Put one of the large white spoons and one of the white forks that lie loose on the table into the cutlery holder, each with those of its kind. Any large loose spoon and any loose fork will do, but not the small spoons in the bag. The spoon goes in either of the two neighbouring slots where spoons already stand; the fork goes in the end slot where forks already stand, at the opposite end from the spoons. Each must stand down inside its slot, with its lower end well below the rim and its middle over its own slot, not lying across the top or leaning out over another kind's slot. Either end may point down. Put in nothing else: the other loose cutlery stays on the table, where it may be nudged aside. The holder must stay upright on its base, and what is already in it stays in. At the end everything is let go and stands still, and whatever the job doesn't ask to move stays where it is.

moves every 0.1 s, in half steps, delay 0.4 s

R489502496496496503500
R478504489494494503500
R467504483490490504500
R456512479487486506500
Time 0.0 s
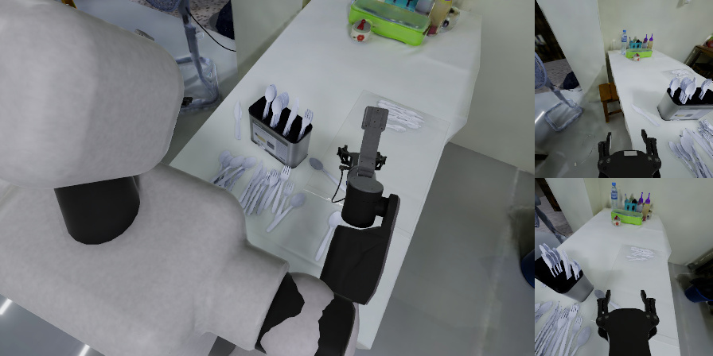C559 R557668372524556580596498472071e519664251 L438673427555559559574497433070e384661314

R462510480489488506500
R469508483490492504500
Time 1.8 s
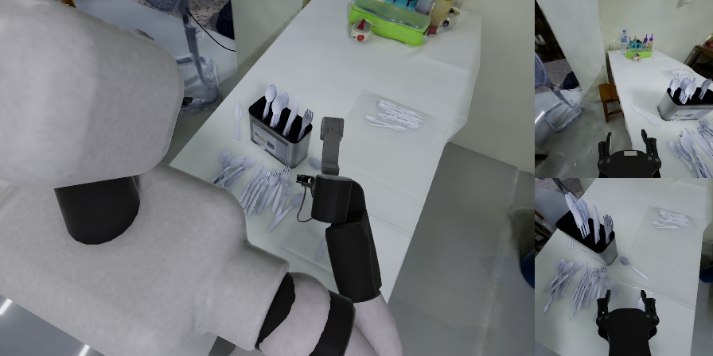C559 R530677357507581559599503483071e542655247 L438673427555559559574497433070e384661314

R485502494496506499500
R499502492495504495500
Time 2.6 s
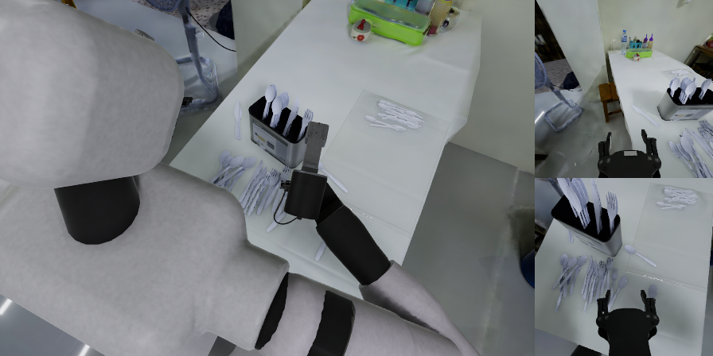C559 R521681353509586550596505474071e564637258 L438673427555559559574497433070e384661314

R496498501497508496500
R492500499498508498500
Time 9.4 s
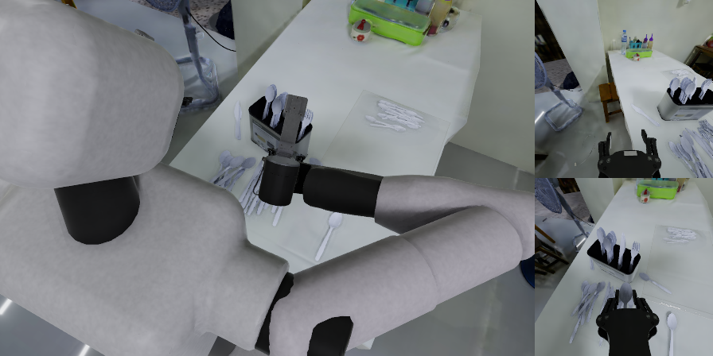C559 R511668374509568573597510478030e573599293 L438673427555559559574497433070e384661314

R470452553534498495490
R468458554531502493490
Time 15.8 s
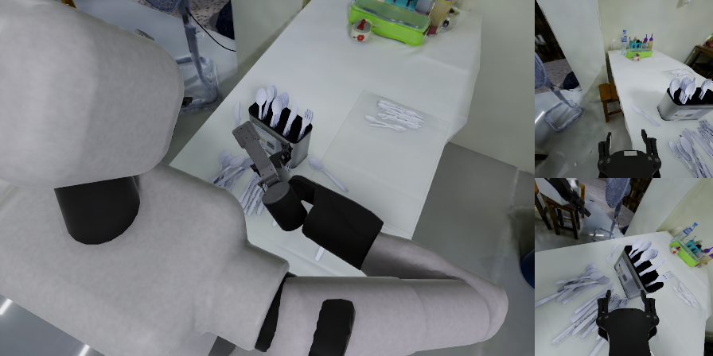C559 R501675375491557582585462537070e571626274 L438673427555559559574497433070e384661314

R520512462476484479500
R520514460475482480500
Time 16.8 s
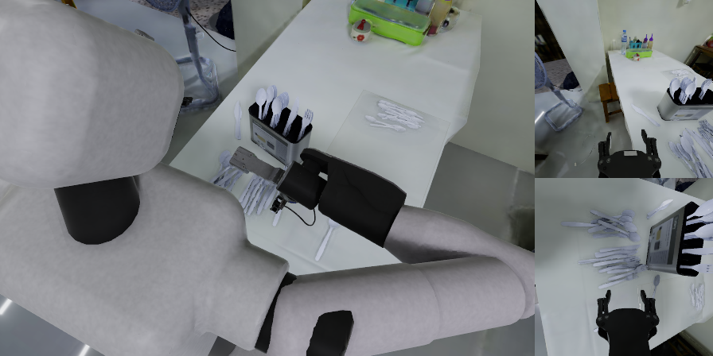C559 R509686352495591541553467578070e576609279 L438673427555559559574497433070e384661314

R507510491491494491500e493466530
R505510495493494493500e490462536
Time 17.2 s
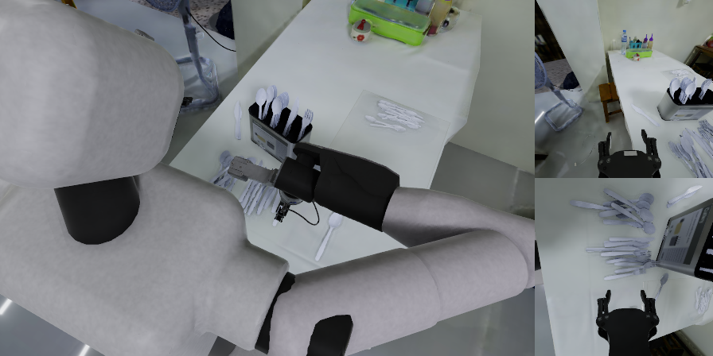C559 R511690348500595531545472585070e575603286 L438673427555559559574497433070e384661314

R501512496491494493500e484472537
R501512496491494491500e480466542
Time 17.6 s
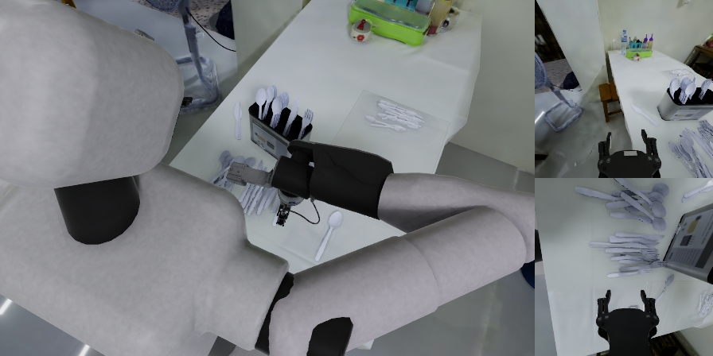C559 R511692346503597525540476588070e573598293 L438673427555559559574497433070e384661314

Re495486509
R504500501e497488505
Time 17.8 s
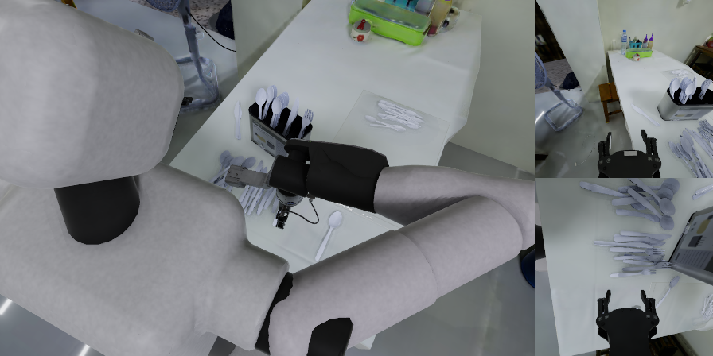C559 R511694345504598521538479590070e571596296 L438673427555559559574497433070e384661314

R505498503
R503498504
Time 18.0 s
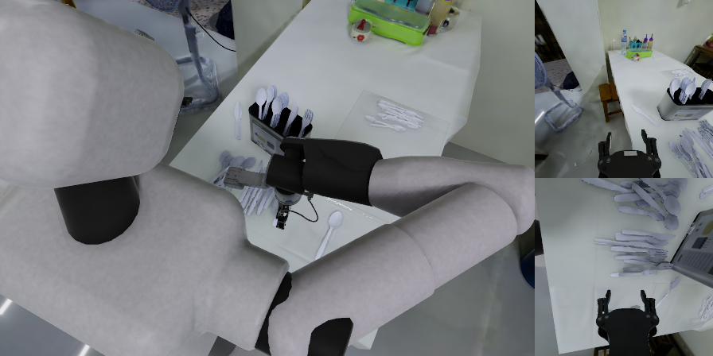C559 R511695345506598520535480591070e570594299 L438673427555559559574497433070e384661314

R503498504
hold
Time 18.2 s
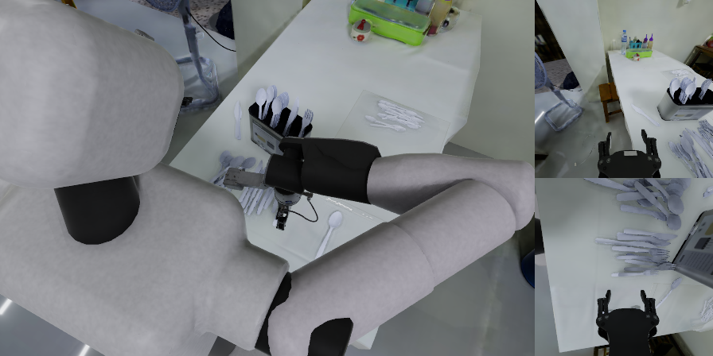C559 R511695345507598519535480592070e569593300 L438673427555559559574497433070e384661314

hold
hold
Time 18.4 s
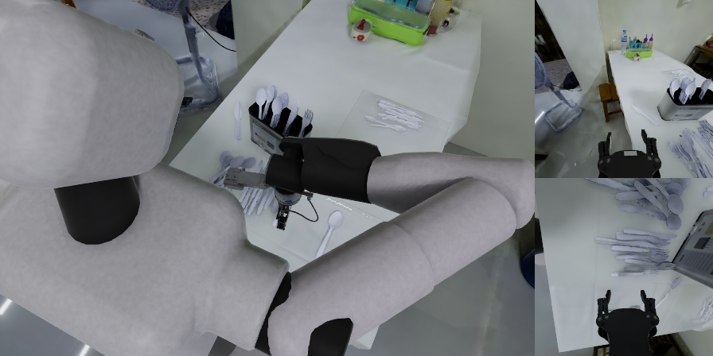C559 R511695345507598519535480592070e569593300 L438673427555559559574497433070e384661314

hold
R498502500500490498460
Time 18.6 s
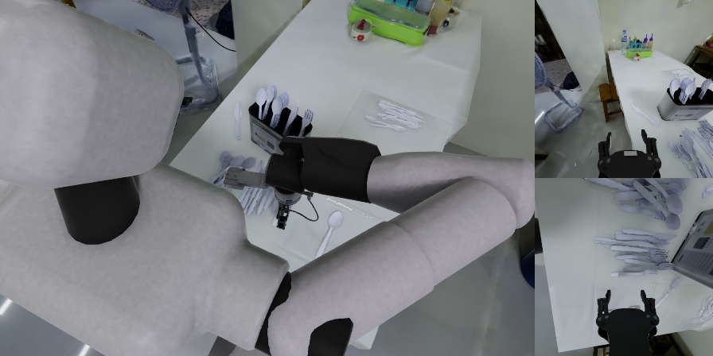C559 R511695345507598519535480592070e569592300 L438673427555559559574497433070e384661314

R496504501499480496460
R496504501497472494463
R496504503497464492482e467442536
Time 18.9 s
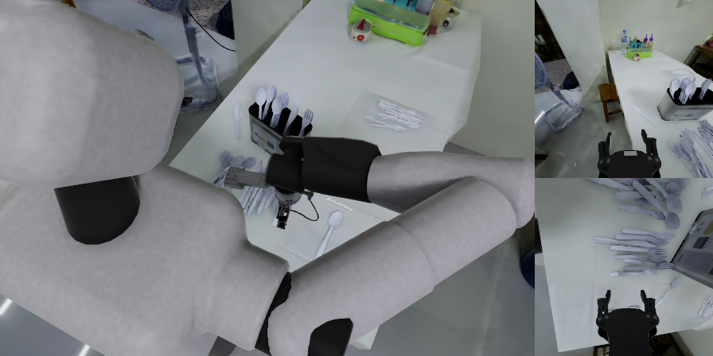C559 R512695345507598519535479591070e569592300 L438673427555559559574497433070e384661314

R499502504498462490493e465444536
R501502506498462490500
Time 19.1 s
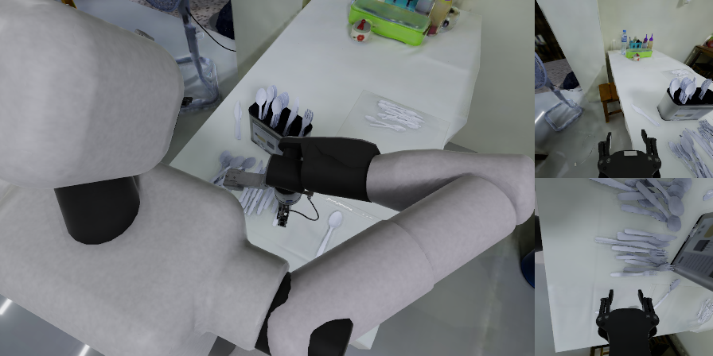C559 R511695346507598519530479593048e568591301 L438673427555559559574497433070e384661314

R498504502496462490500
R498504502496464490500
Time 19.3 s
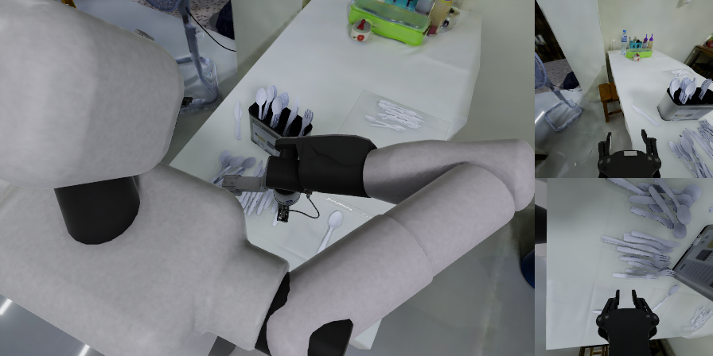C559 R510696345506598519519480596025e566586304 L438673427555559559574497433070e384661314

R496504503496462490500e486492512
R499506504498462490500e491500509
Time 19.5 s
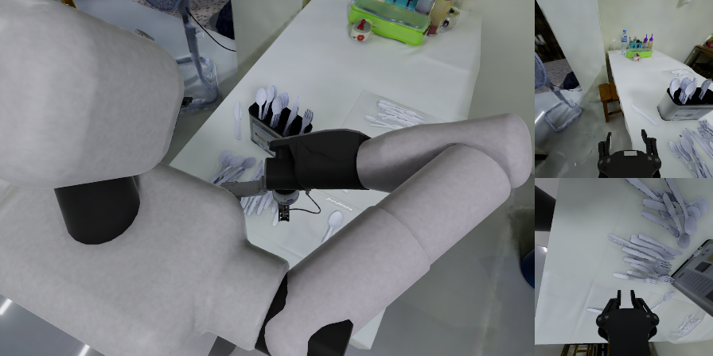C559 R510696346506598519505480598022e563581308 L438673427555559559574497433070e384661314

R492508499497466494500
R493508497495464493500
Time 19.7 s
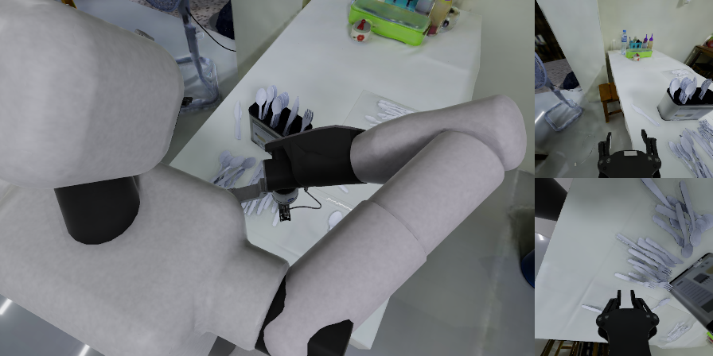C559 R509697346506598519491482598022e560578310 L438673427555559559574497433070e384661314

R498506502497462492500e489498510
R498506502496462490500e499508504
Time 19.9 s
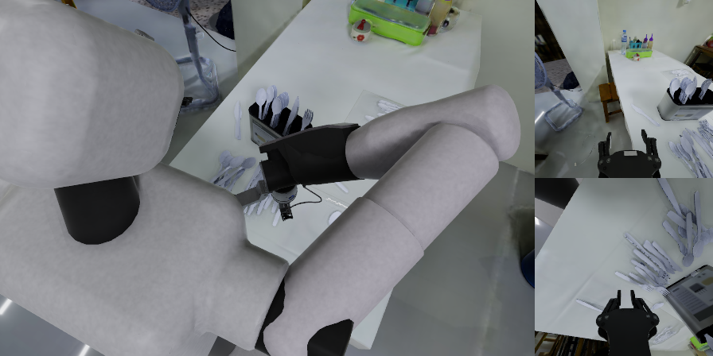C559 R509697347508598520476483595021e558576312 L438673427555559559574497433070e384661314

R495510497495466493500
R492510499497464494500
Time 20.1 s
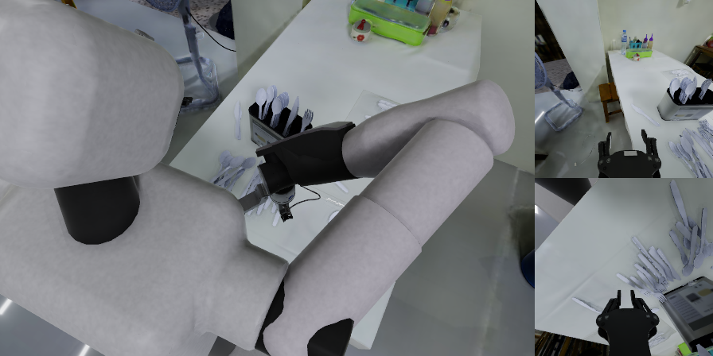C559 R508698346507598519463485592021e556575314 L438673427555559559574497433070e384661314

R498508500497462492500
R500506500496462490500e504514501
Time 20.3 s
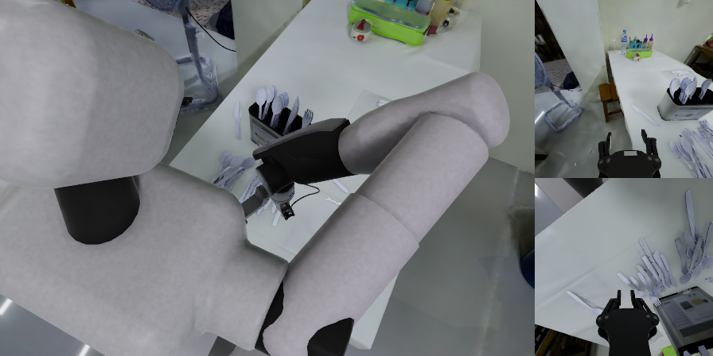C559 R508698347507598519450487585021e554575315 L438673427555559559574497433070e384661314

R500506502496464490500e514524498
R491512495495468495500
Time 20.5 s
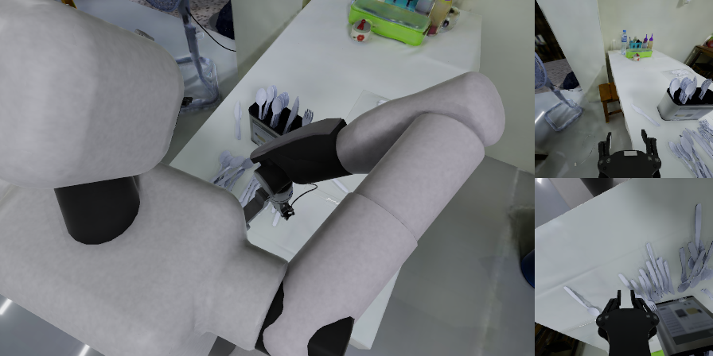C559 R507699347507598519439489578021e553575316 L438673427555559559574497433070e384661314

R494512499497466494500
R498512498497464492500e504518501
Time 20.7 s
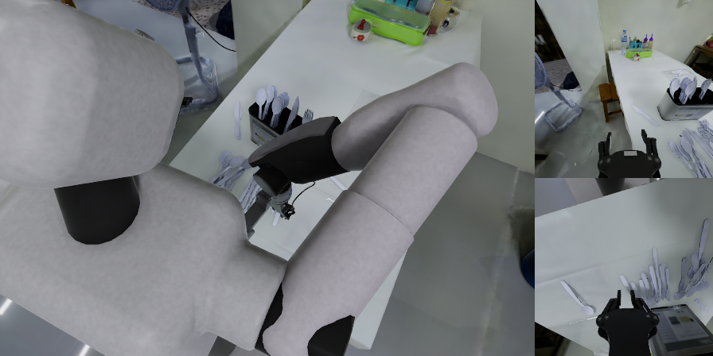C559 R507700347507598519427492568021e552574317 L438673427555559559574497433070e384661314

R500518502499474494500e516534498
R493528497498484498500
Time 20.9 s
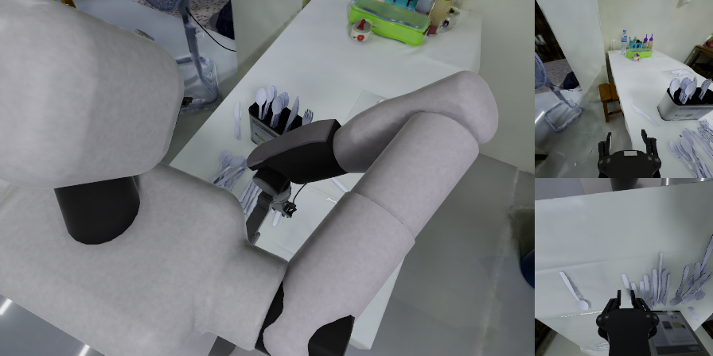C559 R507701347507598519419495558021e552576317 L438673427555559559574497433070e384661314

R495528495498492498500
R497526496e519548493
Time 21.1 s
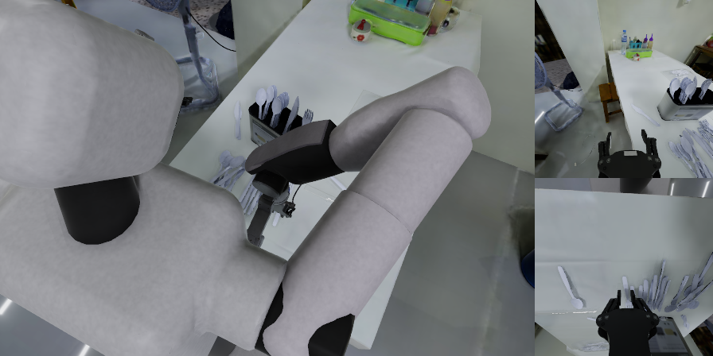C559 R506702347508598519412498547021e551576318 L438673427555559559574497433070e384661314

R497520496498500500494e530552483
R495516493496502503494
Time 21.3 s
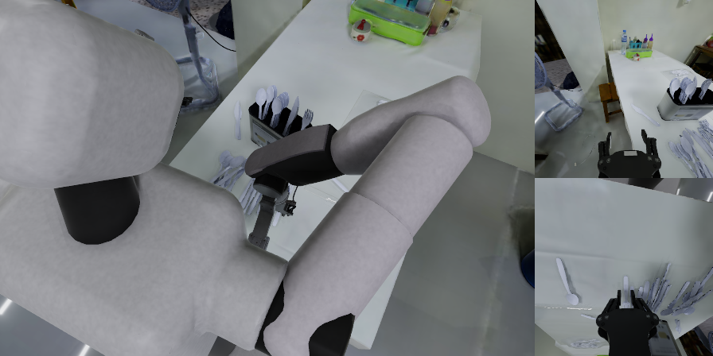C559 R506704348508598520408499539021e552579318 L438673427555559559574497433070e384661314

R497508496498500502481
R500504498500500500483e509512494
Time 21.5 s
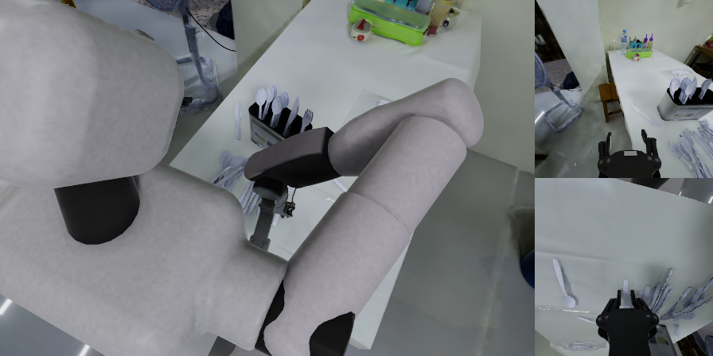C559 R506706348508598520407500536021e553582318 L438673427555559559574497433070e384661314

R500502498500502500491e507510495
R497502496500502502491
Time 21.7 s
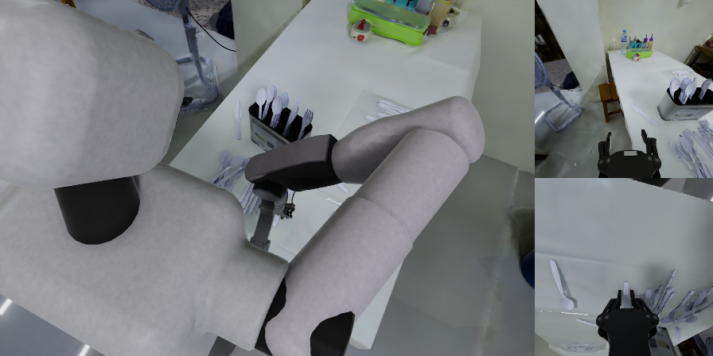C559 R506708347508598519407501537018e555586317 L438673427555559559574497433070e384661314

R500502498500500500491
R499486496500506502491
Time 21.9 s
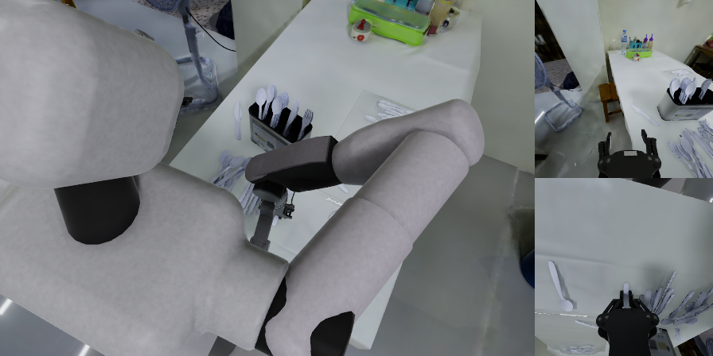C559 R506708347508598519407500536010e555587317 L438673427555559559574497433070e384661314

R499470496500512502491
R500456502503524506491e532506469
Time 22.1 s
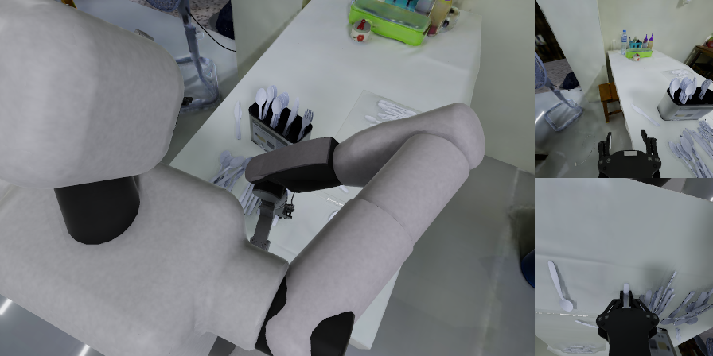C559 R506708348508598519407500537010e556588316 L438673427555559559574497433070e384661314

R499452506505534507491e536514462
R496456501504540510491
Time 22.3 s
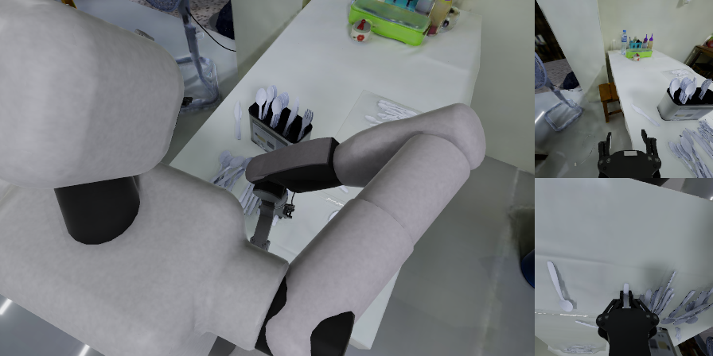C559 R506708347508598519407500538010e556588316 L438673427555559559574497433070e384661314

R496458499504538510491
R498460500503538508491
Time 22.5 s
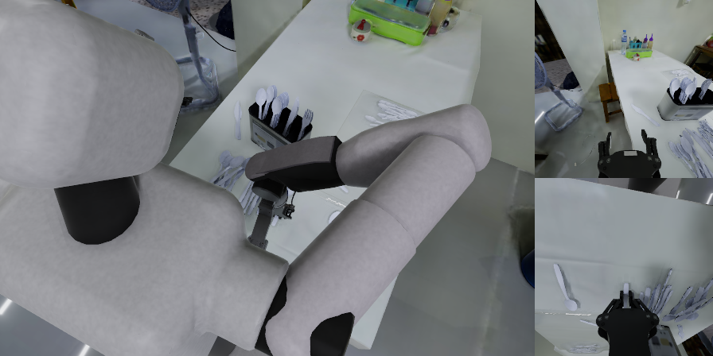C559 R506705347508598518410499543010e558587314 L438673427555559559574497433070e384661314

R500460502503538508491
R498464502504536510491
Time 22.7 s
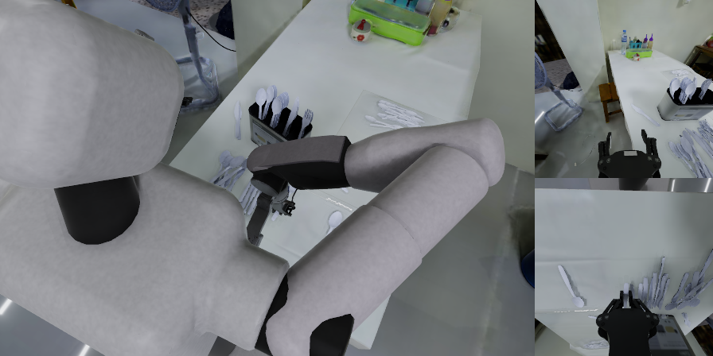C559 R506700347508598519417496555010e562588311 L438673427555559559574497433070e384661314

R500466502503538508491
R500482500503522504491
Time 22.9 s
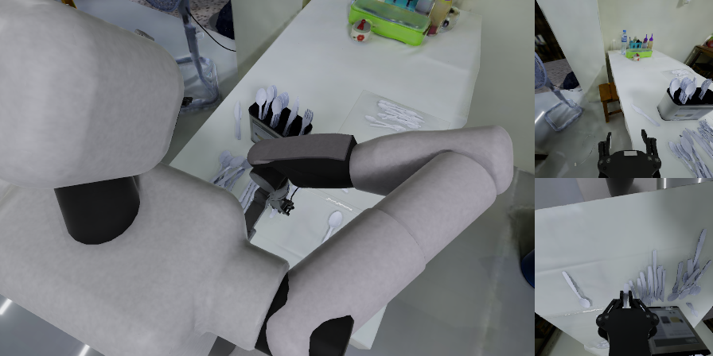C559 R506696347508598519425493566010e563589308 L438673427555559559574497433070e384661314

R496494501
hold
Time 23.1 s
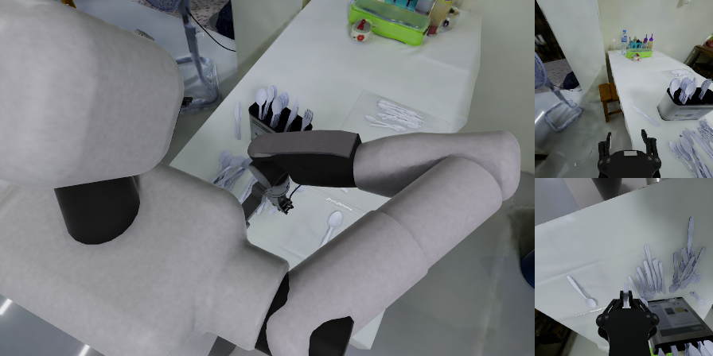C559 R506692347508598518436491576010e565589306 L438673427555559559574497433070e384661314

hold
hold
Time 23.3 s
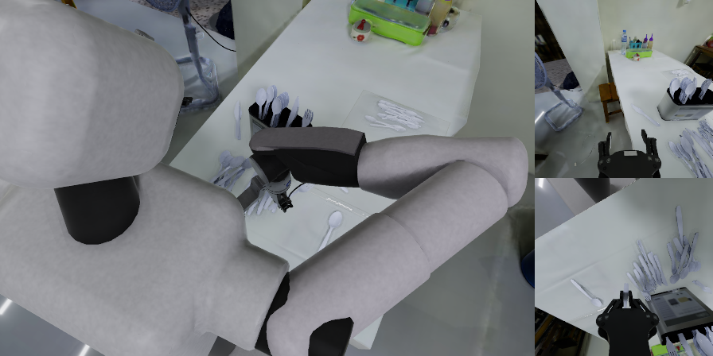C559 R506689347508598519445489583010e566589305 L438673427555559559574497433070e384661314

R500492500501504506491
R500486502500506512491
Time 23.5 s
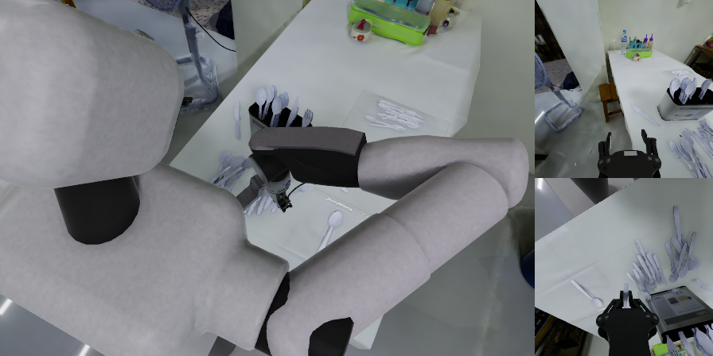C559 R506689347508598519446488583010e566589305 L438673427555559559574497433070e384661314

R503472506501510522491
R506462511503514530491
R510456515501518532491
R513456516501518534491
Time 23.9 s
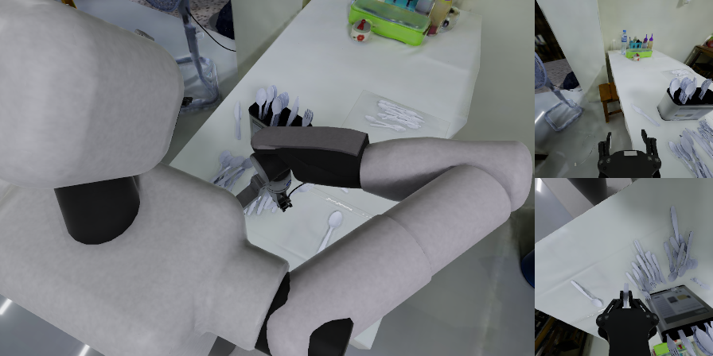C559 R505688347505598519448487584010e567589303 L438673427555559559574497433070e384661314

R517458520503518534491
R519460519503520532491
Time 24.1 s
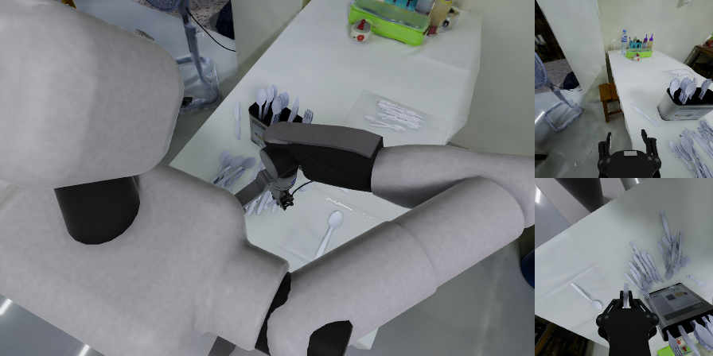C559 R505685348497598519452482586010e571589297 L438673427555559559574497433070e384661314

R520460521501520532491
R520460521501518532491
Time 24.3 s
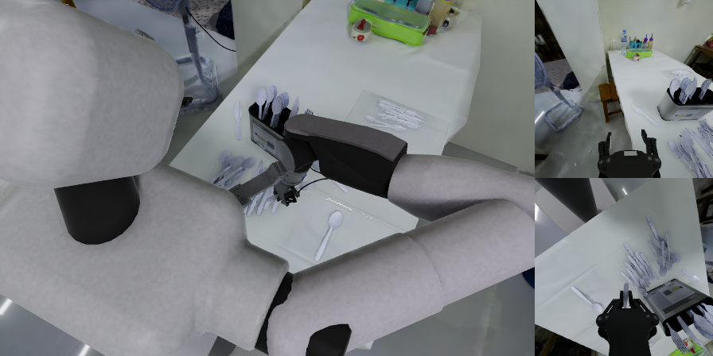C559 R505681349486597519459477588010e574590289 L438673427555559559574497433070e384661314

R524462525503518532491
R524464523503518532491
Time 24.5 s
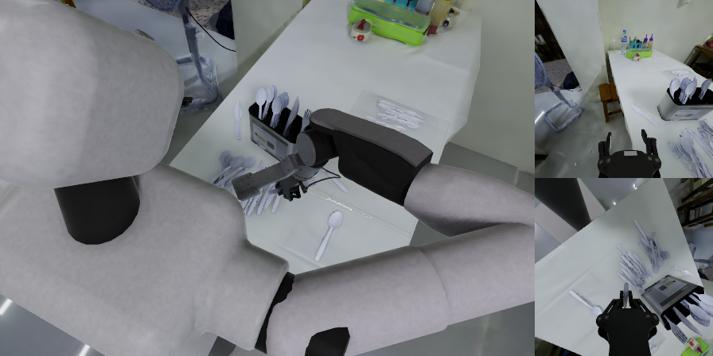C559 R506676350475594521468472590010e577591281 L438673427555559559574497433070e384661314

R524466523501518532491
R524466525501518532491
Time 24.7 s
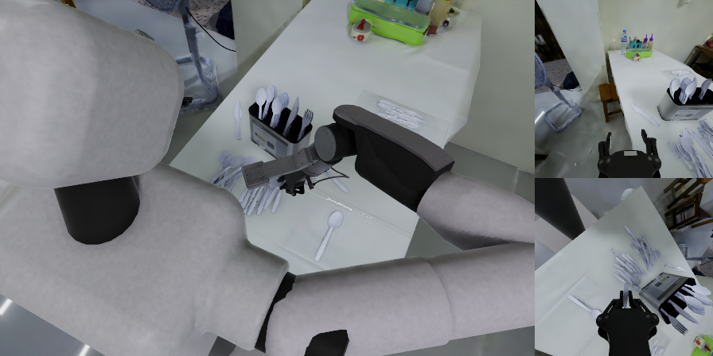C559 R507672352465591523477468592010e578592275 L438673427555559559574497433070e384661314

R524466527501518532491
R524468527501518532491
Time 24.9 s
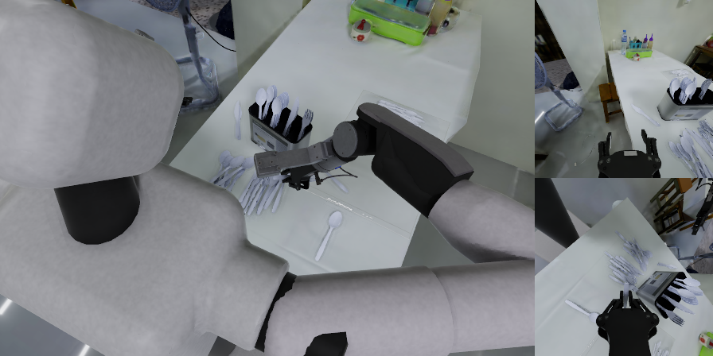C559 R509668354455586526487465593010e579592270 L438673427555559559574497433070e384661314

R524470527501518532491
R524470527501518532491
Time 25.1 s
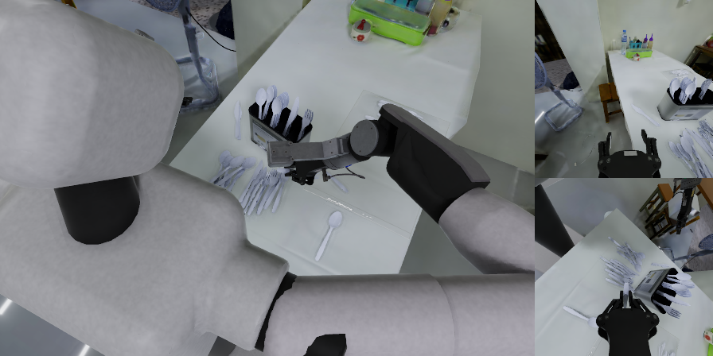C559 R510664356447580529496464593010e579593267 L438673427555559559574497433070e384661314

R525472528501518532491
R525472528501518532491e499520492
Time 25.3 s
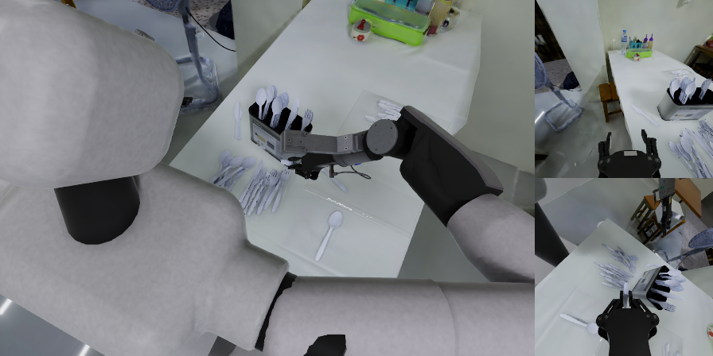C559 R512660359439572532506464593010e579594264 L438673427555559559574497433070e384661314

R525474528499516533491e499522494
R522476527499516535491
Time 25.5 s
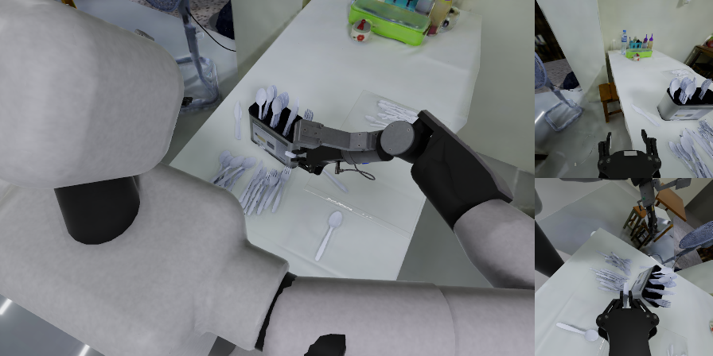C559 R514657362433564536516465592010e579595262 L438673427555559559574497433070e384661314

R521478529499516533491
R519478531501516532491
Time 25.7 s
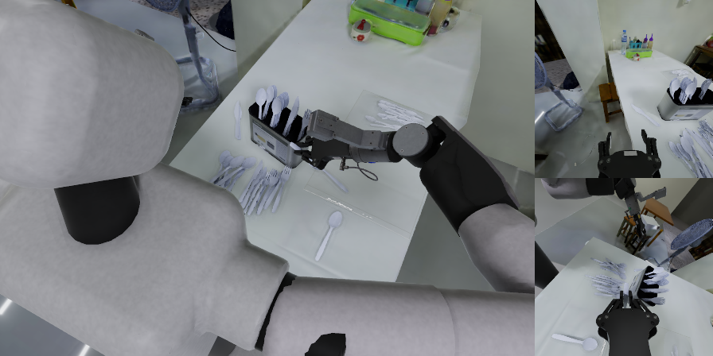C559 R516653365428555541526467591010e579596262 L438673427555559559574497433070e384661314

R515478534501516532491
R515480534499516533491
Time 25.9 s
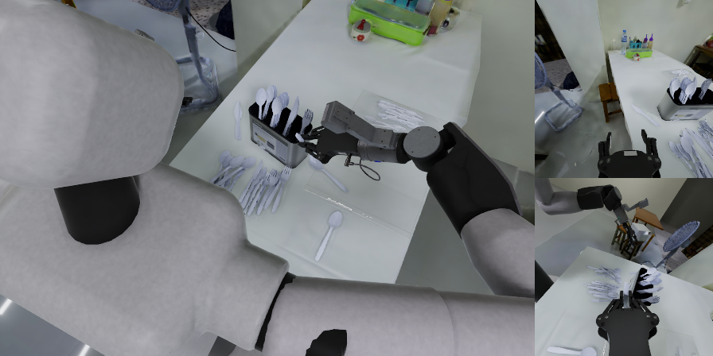C559 R518649368424546546535471589010e579598261 L438673427555559559574497433070e384661314

R512480537501516532491
R512482539501516532491
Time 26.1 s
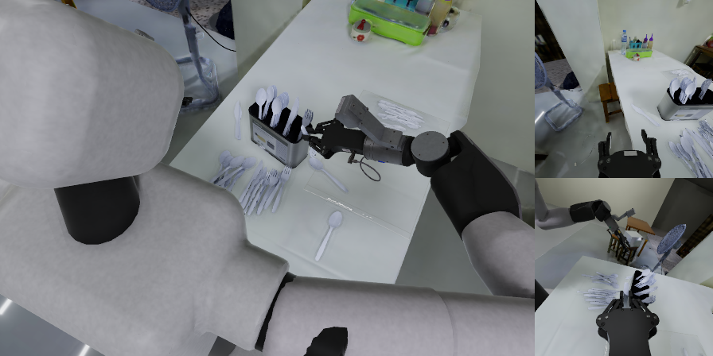C559 R520647370422539549542475587010e579599261 L438673427555559559574497433070e384661314

R505488544499514531491
R502490552501514530491
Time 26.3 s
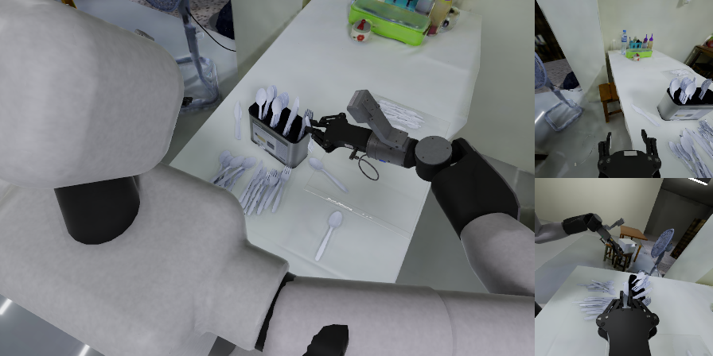C559 R522644374421526555552481584010e579601262 L438673427555559559574497433070e384661314

R491502548501510522491
R484518541500506512491
